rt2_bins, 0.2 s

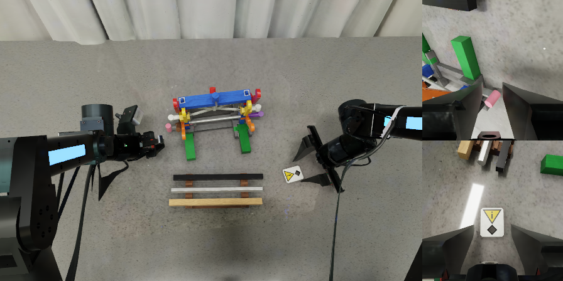R 340 -213 31, -8 51 -86, 98 18 1, 53. L 429 146 51, 26 -57 -78, 12 82 -56, 23. Camera 148 36 761, 37 -4 -93, -9 -100 0

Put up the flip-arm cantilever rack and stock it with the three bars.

0 128 129 123 128 128 128 95 128 128 128 128 128 128 184
